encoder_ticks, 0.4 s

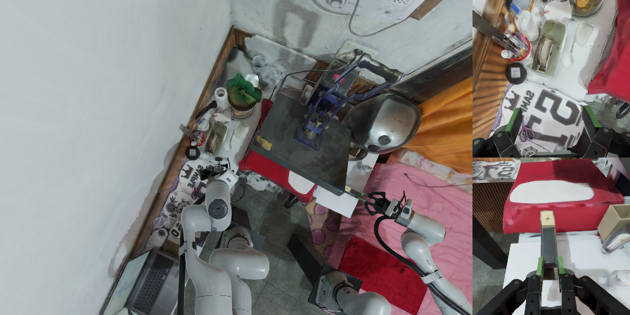R joints 92 -80 -102 -137 -33 142 -74, 502 -165 133, 7 85 -52, 100 -7 2, 24. L joints 18 -38 25 -164 28 151 -1, 330 569 237, 32 25 -91, 39 -91 -11, 91. Camera 377 489 1319, 3 2 -100, 41 -91 0
3091,1141,887,488,1676,3669,1202,24,2256,1619,2331,187,2369,3761,2042,91

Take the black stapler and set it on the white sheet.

3141,1124,847,570,1708,3672,1170,0,2317,1791,2318,266,2441,3808,1923,91
